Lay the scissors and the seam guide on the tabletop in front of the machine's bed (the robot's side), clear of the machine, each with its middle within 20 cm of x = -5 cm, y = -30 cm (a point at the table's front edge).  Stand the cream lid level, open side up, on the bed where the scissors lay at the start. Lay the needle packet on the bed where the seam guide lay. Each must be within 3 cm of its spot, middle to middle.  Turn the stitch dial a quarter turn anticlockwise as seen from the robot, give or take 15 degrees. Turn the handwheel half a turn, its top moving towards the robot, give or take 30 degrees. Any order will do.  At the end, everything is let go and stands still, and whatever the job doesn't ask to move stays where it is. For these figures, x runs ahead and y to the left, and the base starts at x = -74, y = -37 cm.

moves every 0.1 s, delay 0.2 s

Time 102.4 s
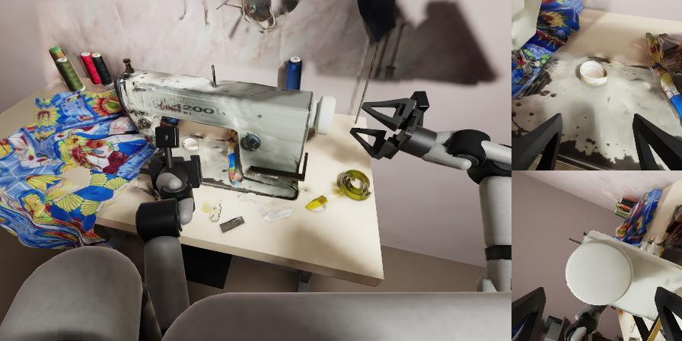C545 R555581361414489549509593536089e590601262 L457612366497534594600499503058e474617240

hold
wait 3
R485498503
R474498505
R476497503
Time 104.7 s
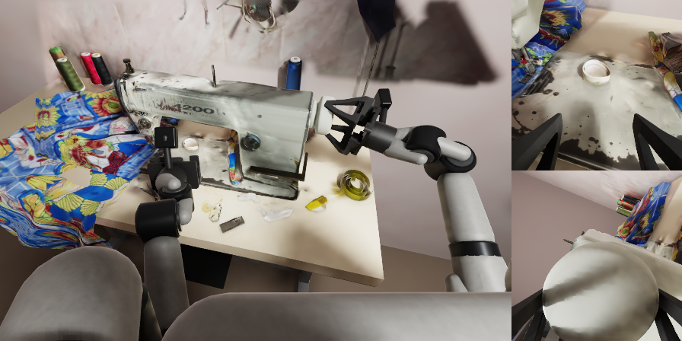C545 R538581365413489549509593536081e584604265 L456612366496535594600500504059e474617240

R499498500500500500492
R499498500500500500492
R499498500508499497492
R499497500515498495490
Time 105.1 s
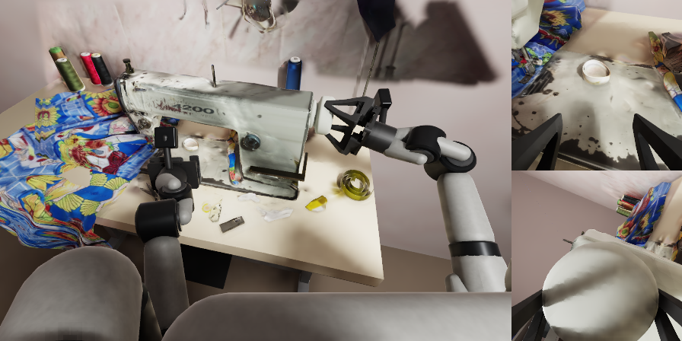C545 R537581365413489549509593536080e584604265 L456612366496535594600500504059e474617240

R499498500518498494490
R500498499518497494490
R500496500519497493490
R500496499518497493490
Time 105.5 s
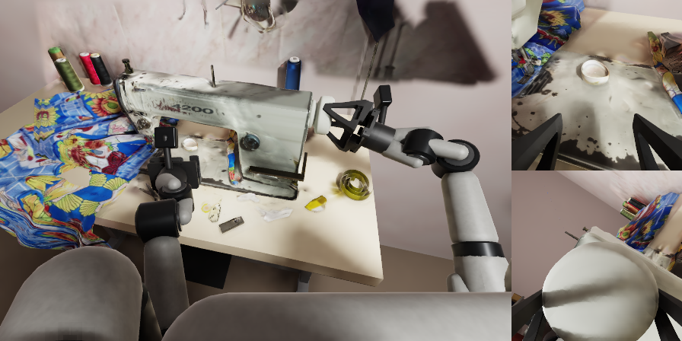C545 R537581365412486544513583554080e585603264 L456612366496535594600500504059e474617240

R500496499518497492490
R500496499519496491490
R499496499519496491490
R499496499518497491490
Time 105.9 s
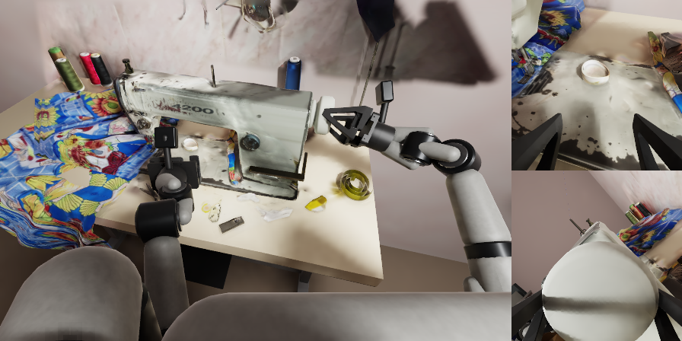C545 R537581365409484537518566573080e590601263 L456612366496535594600500504059e474617240

R499496499518497490490
R499496499518497490490
R499496499518497490490
R499496499518497490490
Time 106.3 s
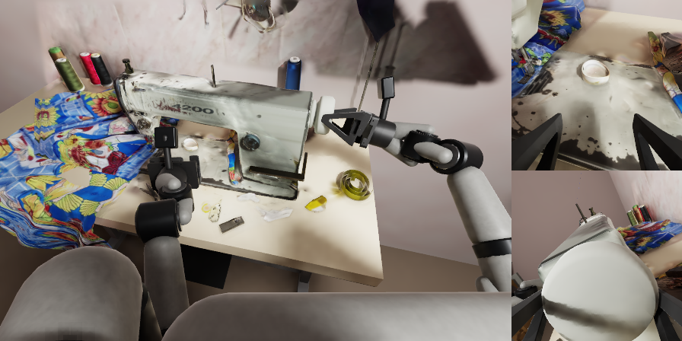C545 R537581365406487531523543588081e594598263 L456612366496535594600500504059e474617240

R499496499518497489490
R499496499517498489490
R498496499517498490490
R498496499518498490490
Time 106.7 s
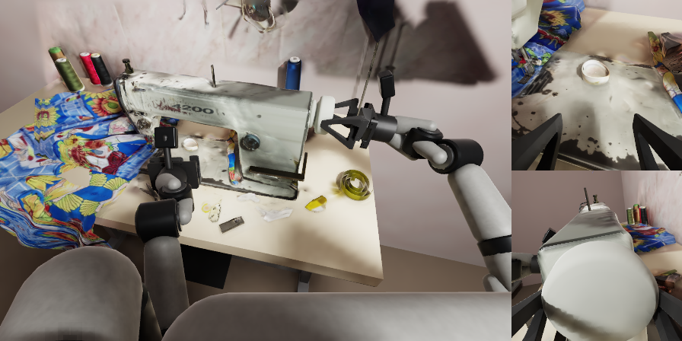C545 R537582365404496526525513596081e597596263 L456612366496535594600500504059e474617240

R498496499518499489490
R499497498517499489490
R498496498518500489490
R498496498518500490490
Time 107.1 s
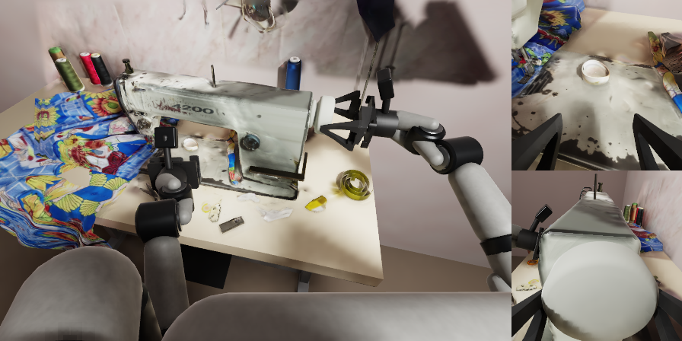C545 R537582365403503526525489596081e598595263 L456612366496535594600500504059e474617240

R498497498517501491490
R498497498517501491490
R498497498518501491490
R498497498518501491490
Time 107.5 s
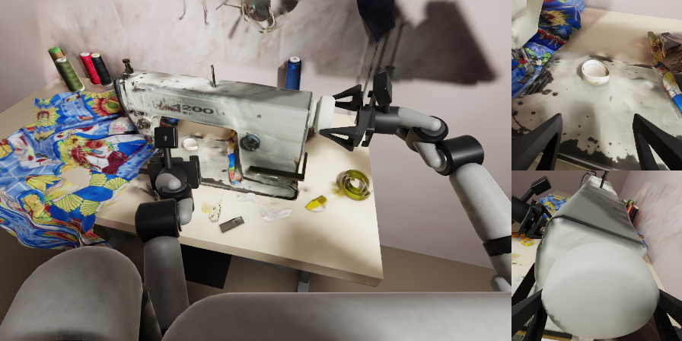C545 R538582365405512529523463590081e598595262 L456612366496535594600500504059e474617240

R498497498518502492490
R498498498518502492490
R498497498518502493490
R498497498518502493490
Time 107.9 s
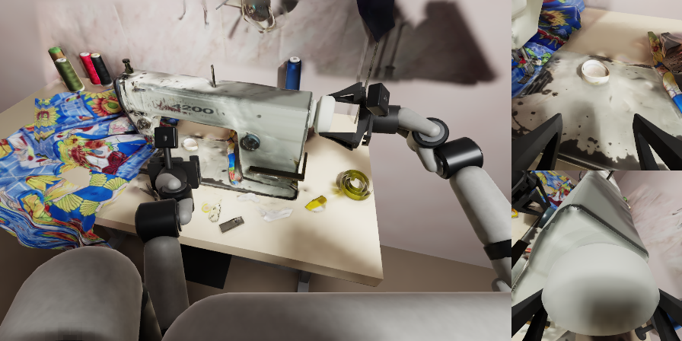C545 R538582365408516536519439577081e598595261 L456612366496535594600500504059e474617240

R498497498518502494490
R498497498518502494490
R498498498518502495490
R498498498518502495490e489508498
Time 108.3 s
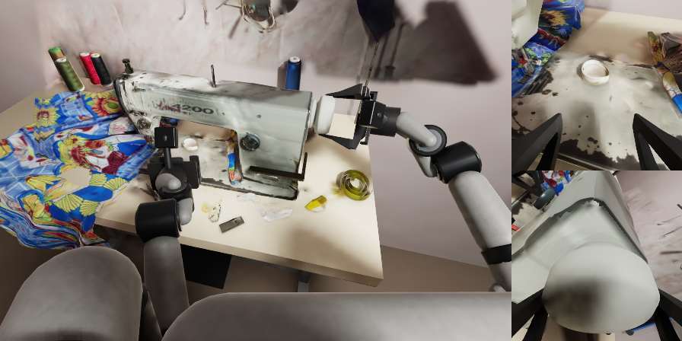C545 R538582366411516544514419558080e597597260 L456612366496535594600500504059e474617240

R498497498518501496490
R498498498518501496490
R498498498518501496490
R498498498518501496490
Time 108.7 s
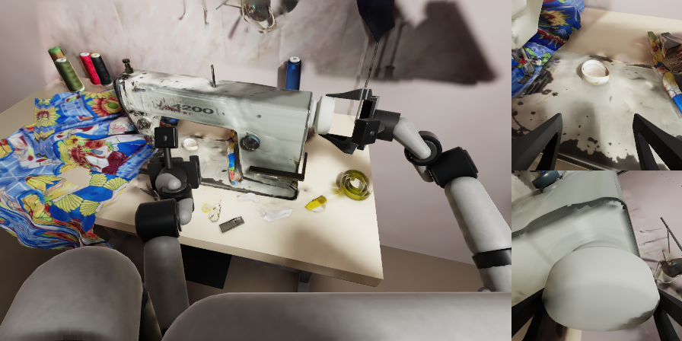C545 R538581366414511550508406534081e593600260 L456612366496535594600500504059e474617240

R498498498518500497490
R498498498518499497490
R498498498518499497490
R497498498518499496490
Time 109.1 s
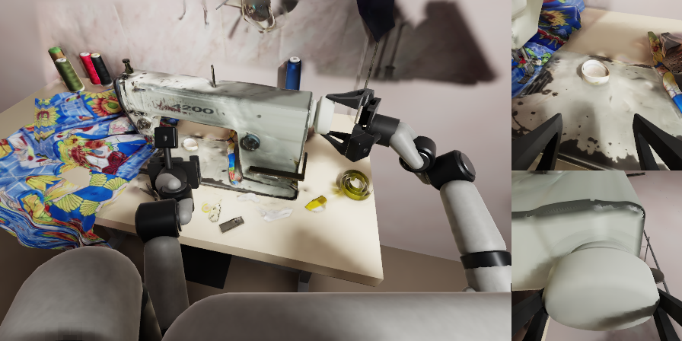C545 R538581366416504554501400509080e588603261 L456612366496535594600500504059e474617240

R498498498518498496490
R498499498518497496490
R497498498518497496490
R497498498518497496490
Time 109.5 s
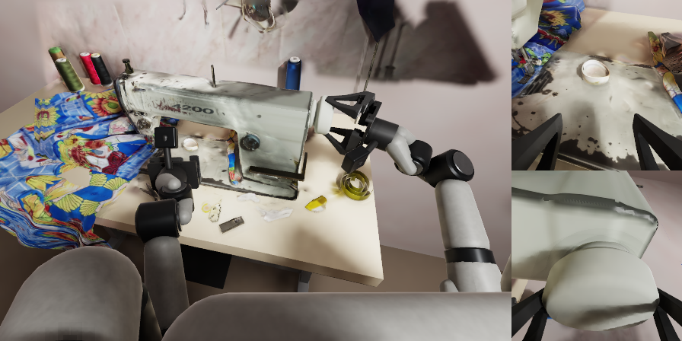C545 R538581366416495554494402482080e581606264 L456612365496535594600500504059e474617240

R497499498510497498490e496498505
R497499498e506497500
R497499498
R498500498
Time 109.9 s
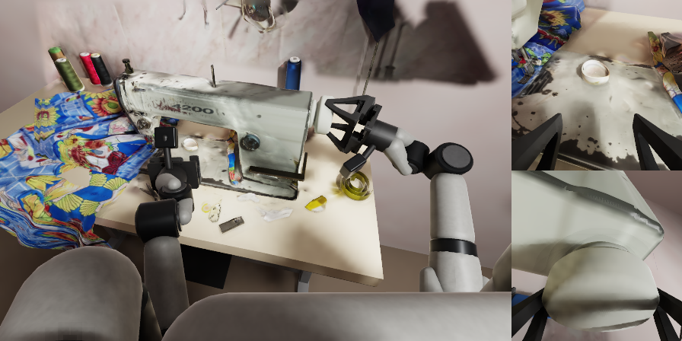C545 R538581366414490550490407464080e575607268 L456612366496535594600500504059e474617240

R498499498
R498499498
R498499498
R497499498
R498499498
R498499498
R498499499
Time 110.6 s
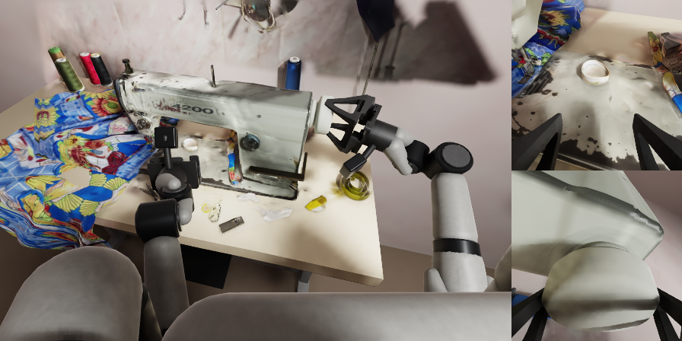C545 R538581366414490550490407464080e576606267 L456612366496535594600500504059e474617240

R498499499
R498500498
R499500498500500500514
R499499499500500500511
R500499499500500500509
R505499503
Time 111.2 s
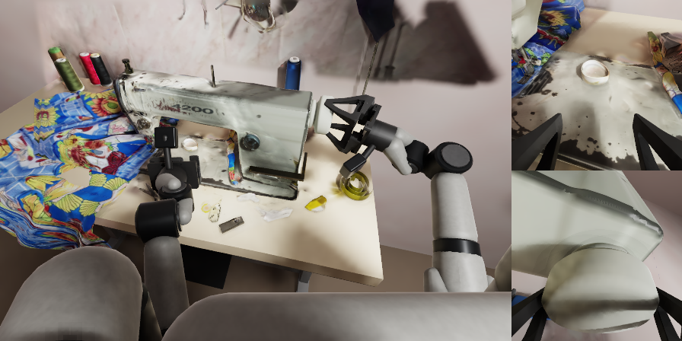C545 R537581365413490549491407464085e577606267 L456612365496535594600500504059e474617240

R505499503
R503499502
R502499501
R515499497
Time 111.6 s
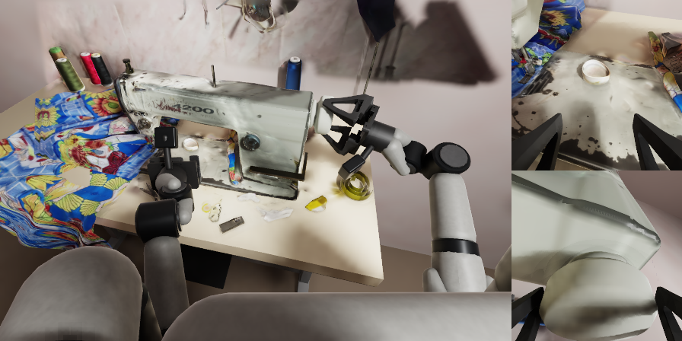C545 R536581365413489548491407464089e577606267 L456612366496535594600500504059e474617240

R530499494
R524499495
R515503497491499502500e523491492
R513502496484499504500e533487488
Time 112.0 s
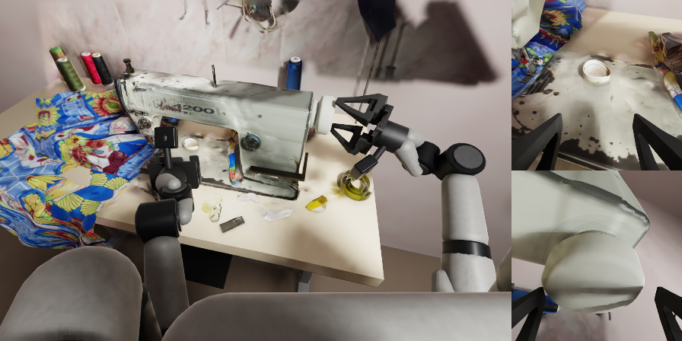C545 R544580364414489550490408463089e580605266 L456612366496535594600500504059e474617240

R514507499480500502500
R510508500479500502500
R506508500479500503500
R507507500479500503500
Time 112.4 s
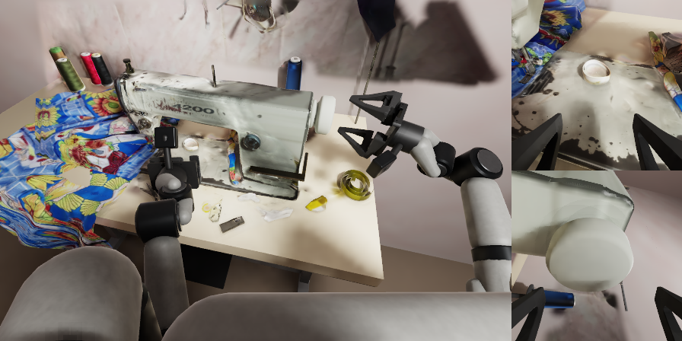C545 R548579362414493550498402482089e590601262 L456612366496535594600500504059e474617240

R505506498479499503500
R504505498480499502500
R505505498480499502500
R505505498480499503500
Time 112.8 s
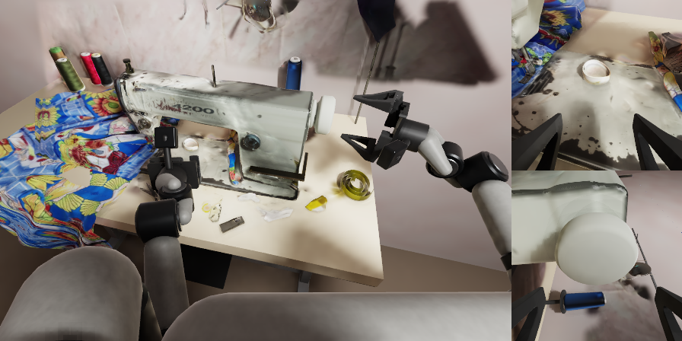C545 R551581362414501551505401510089e600595258 L456612366496535594600500504059e474617240

R504505498480499503500
R504505498480499503500
R504505497480499503500
R504505497480499503500
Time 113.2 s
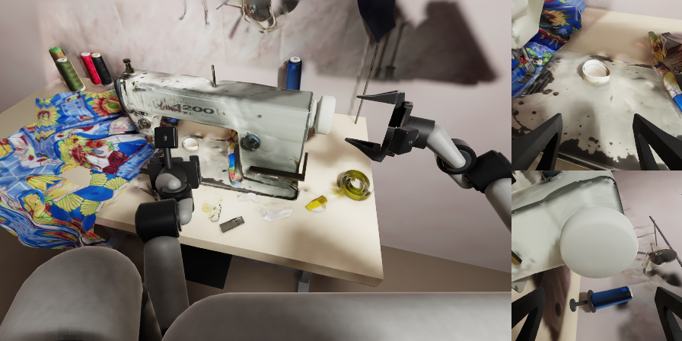C545 R553581362413508549512408536089e608588255 L456612366496535594600500504059e474617240

R504505497480499503500
R504505497479499503500
R504504497479499503500
R504504497480498503500
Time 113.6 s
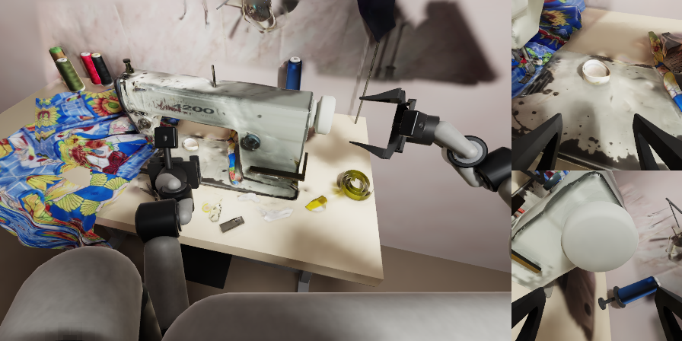C545 R555582361412515545518422560089e613581254 L456612366496535594600500504059e474617240

R504504497480498504500
R504503498480499504500
R505500498481499503500
R504499497481498503500
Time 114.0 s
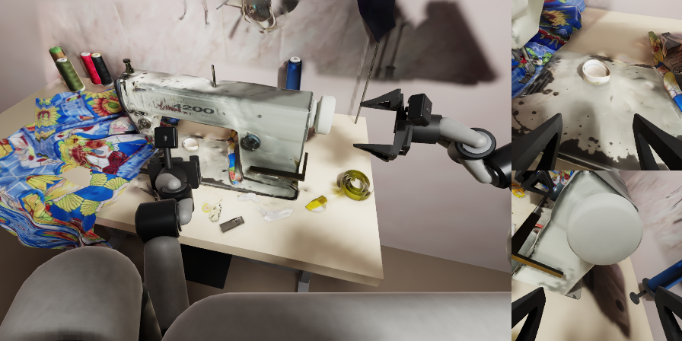C545 R556584361410520539522444580089e616575254 L456612366496535594600500504059e474617240

R504500498481498504500
R505500498481499504500
R507500499480500504500
R507500499480499503500
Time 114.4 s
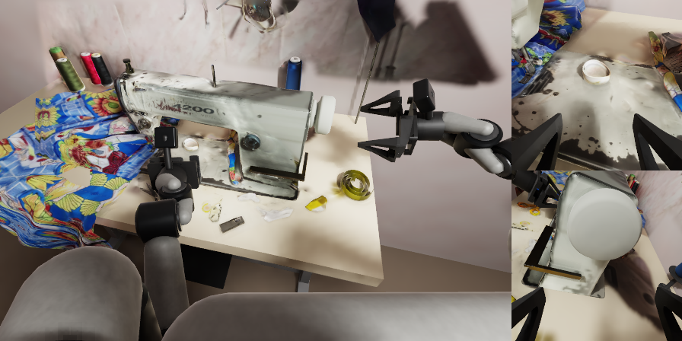C545 R557585360408524532524469592089e618570255 L456612366496535594600500504059e474617240

R506499499483499503500
R506497500486499503500
R504498500492499502500
R503497501
